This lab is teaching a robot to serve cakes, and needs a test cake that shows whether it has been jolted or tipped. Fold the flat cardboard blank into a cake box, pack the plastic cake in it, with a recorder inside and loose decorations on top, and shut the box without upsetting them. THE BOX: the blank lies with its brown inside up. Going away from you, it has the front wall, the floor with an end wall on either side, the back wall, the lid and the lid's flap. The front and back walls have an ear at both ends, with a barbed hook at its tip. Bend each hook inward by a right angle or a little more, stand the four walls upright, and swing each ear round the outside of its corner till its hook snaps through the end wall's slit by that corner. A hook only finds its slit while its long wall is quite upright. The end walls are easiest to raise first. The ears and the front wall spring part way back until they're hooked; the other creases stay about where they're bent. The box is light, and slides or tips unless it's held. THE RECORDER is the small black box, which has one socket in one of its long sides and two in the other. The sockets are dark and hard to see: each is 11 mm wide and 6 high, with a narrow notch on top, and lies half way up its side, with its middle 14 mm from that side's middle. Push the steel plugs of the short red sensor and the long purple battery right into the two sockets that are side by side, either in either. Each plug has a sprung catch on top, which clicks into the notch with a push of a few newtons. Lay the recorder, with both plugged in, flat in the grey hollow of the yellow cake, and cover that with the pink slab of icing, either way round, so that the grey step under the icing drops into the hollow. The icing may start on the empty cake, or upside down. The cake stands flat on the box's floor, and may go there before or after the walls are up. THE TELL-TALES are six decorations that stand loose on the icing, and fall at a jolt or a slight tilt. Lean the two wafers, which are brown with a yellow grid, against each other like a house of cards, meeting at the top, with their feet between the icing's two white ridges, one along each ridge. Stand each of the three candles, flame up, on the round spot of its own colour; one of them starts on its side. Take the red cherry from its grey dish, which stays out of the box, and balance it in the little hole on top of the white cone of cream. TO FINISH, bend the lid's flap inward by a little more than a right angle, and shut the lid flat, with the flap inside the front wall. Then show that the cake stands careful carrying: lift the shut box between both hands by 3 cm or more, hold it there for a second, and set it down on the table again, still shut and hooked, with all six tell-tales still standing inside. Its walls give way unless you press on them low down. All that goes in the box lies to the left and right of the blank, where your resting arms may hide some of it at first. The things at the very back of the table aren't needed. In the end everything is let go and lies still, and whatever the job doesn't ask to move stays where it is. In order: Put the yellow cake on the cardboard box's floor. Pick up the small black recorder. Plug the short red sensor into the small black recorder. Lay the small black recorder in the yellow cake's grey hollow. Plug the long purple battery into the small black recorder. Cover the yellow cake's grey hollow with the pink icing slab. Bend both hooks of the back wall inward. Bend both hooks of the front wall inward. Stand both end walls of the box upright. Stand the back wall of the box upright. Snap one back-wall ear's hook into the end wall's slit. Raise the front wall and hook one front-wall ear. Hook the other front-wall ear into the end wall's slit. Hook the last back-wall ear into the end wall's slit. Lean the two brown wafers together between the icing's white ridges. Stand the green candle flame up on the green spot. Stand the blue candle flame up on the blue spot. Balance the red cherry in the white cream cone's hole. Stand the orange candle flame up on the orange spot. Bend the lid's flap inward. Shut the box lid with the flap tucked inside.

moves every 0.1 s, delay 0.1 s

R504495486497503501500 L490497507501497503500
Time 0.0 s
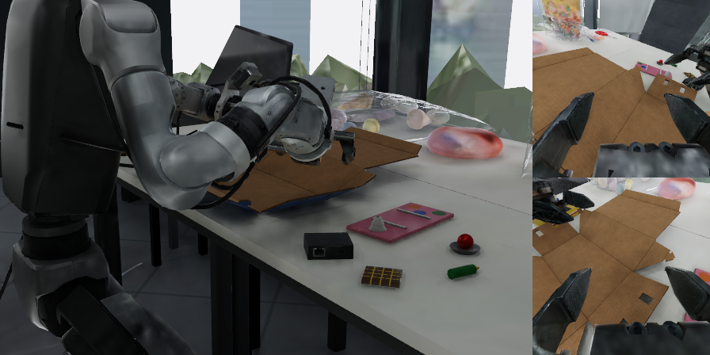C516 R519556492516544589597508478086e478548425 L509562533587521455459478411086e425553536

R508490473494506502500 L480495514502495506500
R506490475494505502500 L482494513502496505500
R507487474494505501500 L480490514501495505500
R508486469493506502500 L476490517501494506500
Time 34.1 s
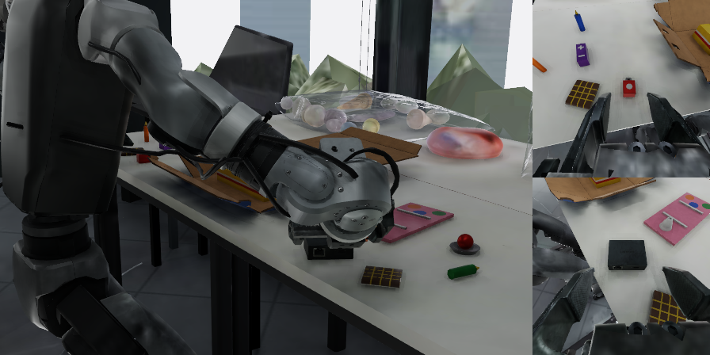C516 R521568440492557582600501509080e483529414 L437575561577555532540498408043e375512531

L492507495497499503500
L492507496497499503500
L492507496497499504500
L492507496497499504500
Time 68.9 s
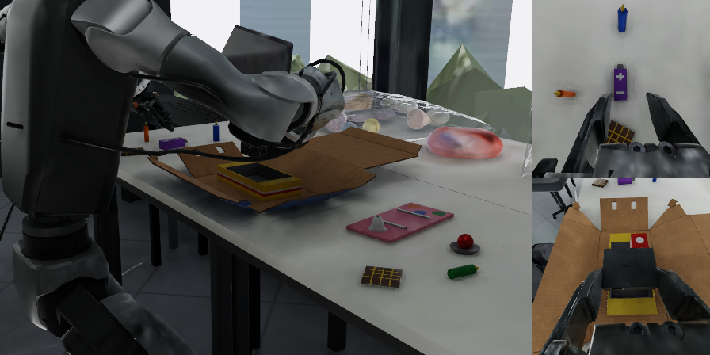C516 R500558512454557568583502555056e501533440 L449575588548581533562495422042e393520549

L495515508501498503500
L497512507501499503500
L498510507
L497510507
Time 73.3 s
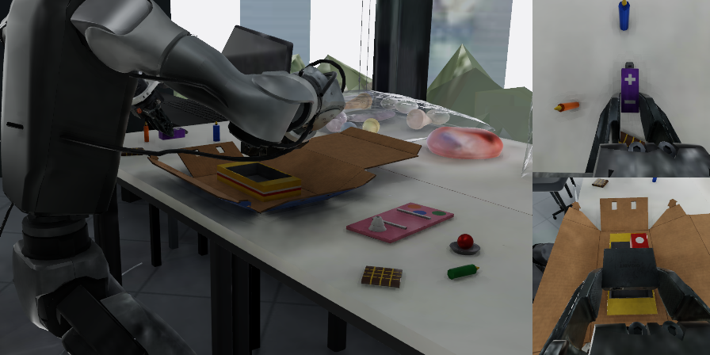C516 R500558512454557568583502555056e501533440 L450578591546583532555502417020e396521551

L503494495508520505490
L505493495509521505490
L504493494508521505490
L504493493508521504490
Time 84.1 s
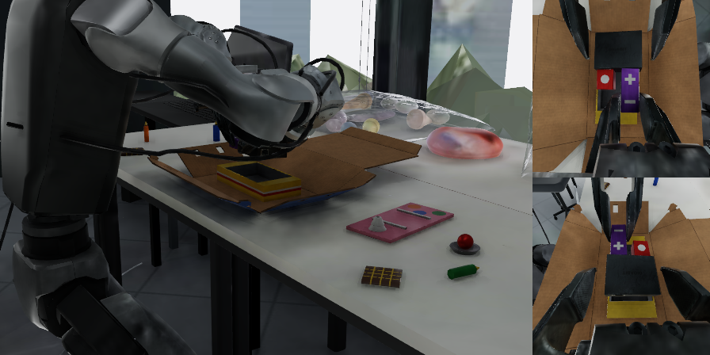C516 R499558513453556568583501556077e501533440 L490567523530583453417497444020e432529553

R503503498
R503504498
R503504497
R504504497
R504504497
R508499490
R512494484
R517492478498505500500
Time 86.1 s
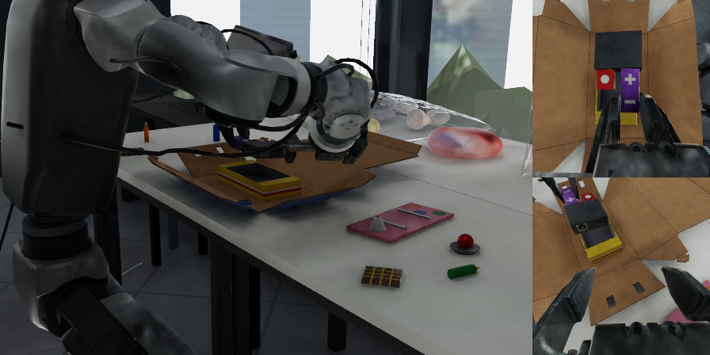C516 R521558489486561578599506513078e494524422 L489567523530583452417497444020e432529553

R535510468494524501505
R533510470494524501500
R532511469493525500500
R522508477494517500500
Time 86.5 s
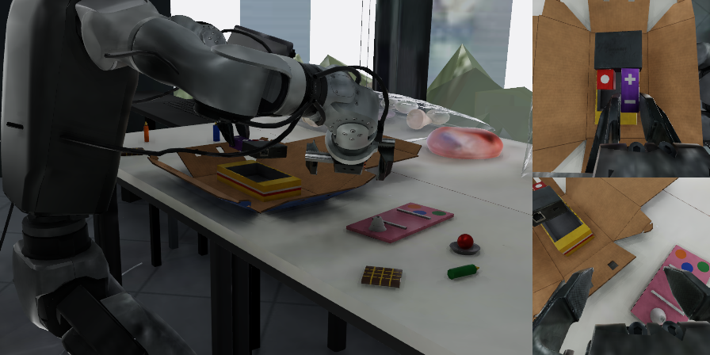C516 R530560481506564577599507487082e492523420 L489567523530583452417497444020e432529553

R520507479494517501500
R521508479494518501500
R518507480494516501500e497503498
R516508481494516501500
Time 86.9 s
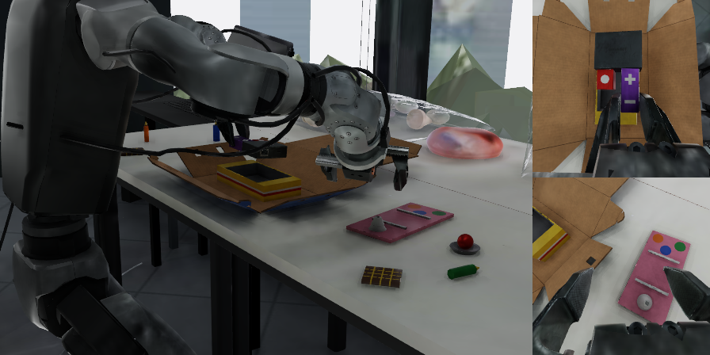C516 R536562477519567572595507468082e492523419 L489567523530583452417497444020e432529553

R515508482494516501500
R514507484494515500500
R508506487495510501500
R507507489495511501500
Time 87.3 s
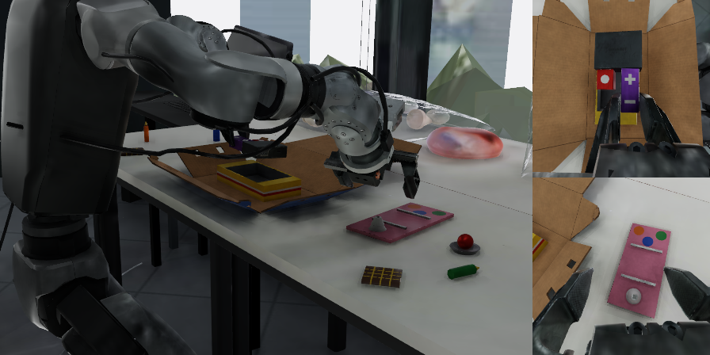C516 R540563474530569566588506454082e491525419 L489567523530583452417497444020e432529553

R508507489495514501500
R508507489495515501500
R507506491494518501500
R506507493494520502500
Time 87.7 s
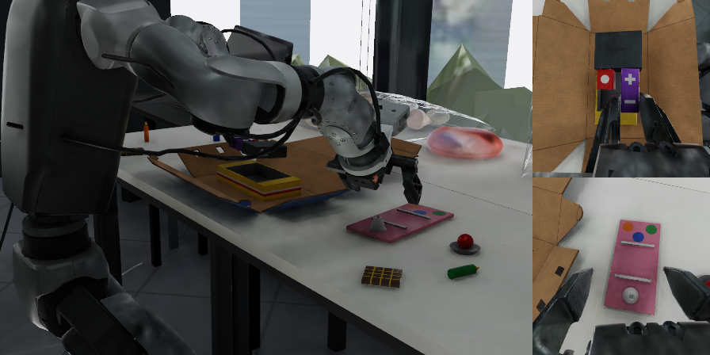C516 R542565473539571559580505441082e491526420 L489567523530583452417497444020e432529553

R503505494495514502500
R502504492495507501500
R502503491496503500500
R502502493497502500500
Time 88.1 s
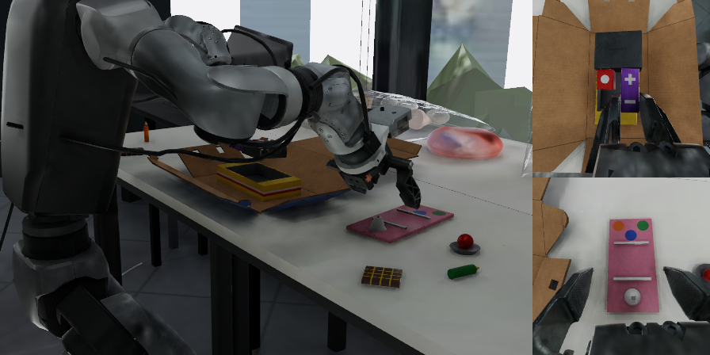C516 R543566474546573551572504430082e492528421 L489567523530583452417497444020e432529553

R501502493497501500500
R501503493497501500500
R501502493497501500500
R502502492497501500500
R501503492497501500500
R502502492497501500500
R502502492497501500500
R502503492497501500500
R502503492497501500500
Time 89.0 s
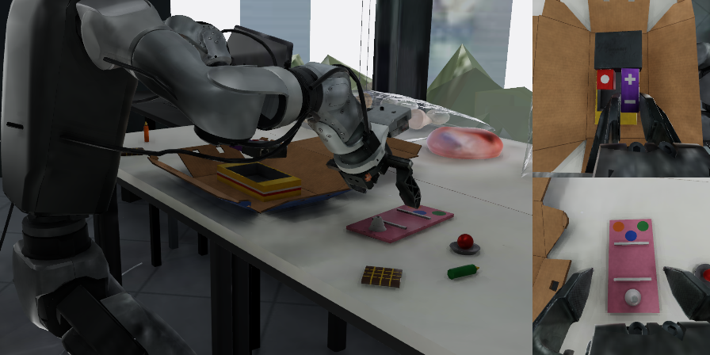C516 R543566474546573551571505430082e492529421 L489567523530583452417497444020e432529553

R502503491496502500500
R502503491497502500500
R502503492497501500500
R501503492497501500500
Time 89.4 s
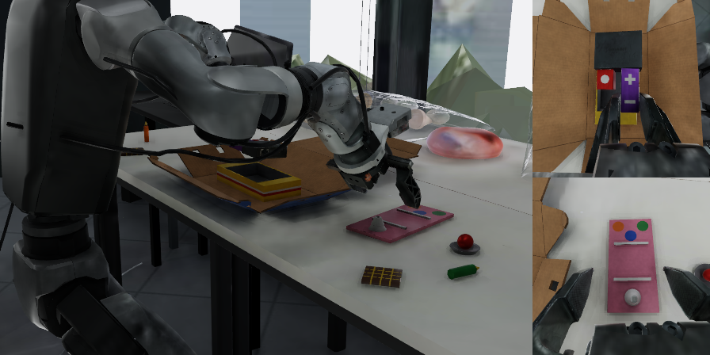C516 R543566474546573551571504430082e492529421 L489567523530583452417497444020e432529553

R502503492497501500500
R502503492497502500500
R502503491496502500500
R502503492497501500500
R501503492497501500500
R502503492497501500500
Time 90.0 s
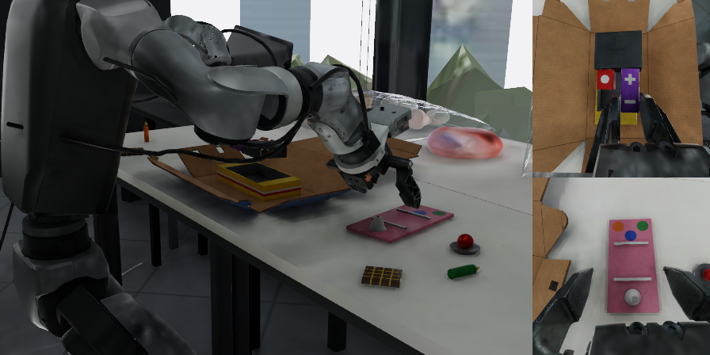C516 R543566474546573551571505430082e492529421 L489567523530583452417497444020e432529553

R502502492497501500500
R502503491496501500500
R502503491496501500500
R502503491496501500500
R502503491496502500500
R502503491496502500500
R502503491497501500500
R501503492
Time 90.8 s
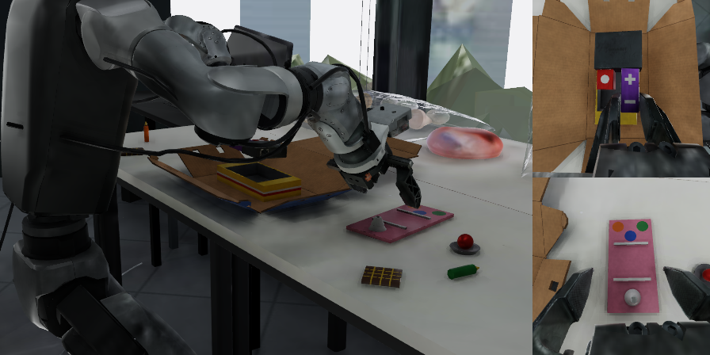C516 R543566474546573551571504430082e492529421 L489567523530583452417497444020e432529553

R502503492497501500500
R502503491496502500500
R502503490496502500500
R502504491496501500500
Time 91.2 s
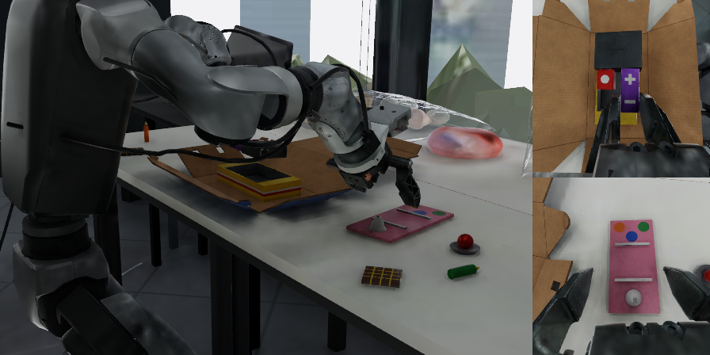C516 R543566474546573551571505430082e492529421 L489567523530583452417497444020e432529553

R501503492497501500500
R502503491497501500500
R501503491497501500500
R502503491497501500500
R502503491496502500500
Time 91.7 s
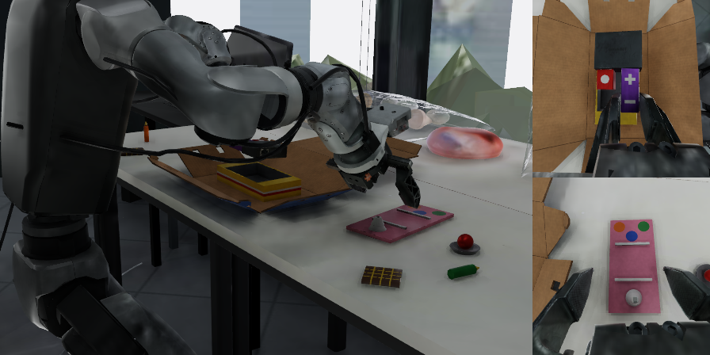C516 R543566474545573552571505430082e492529421 L489567523530583452417497444020e432529553

R502503491496502500500
R502503491496501500500
R501503492497501500500
R502503492497501500500
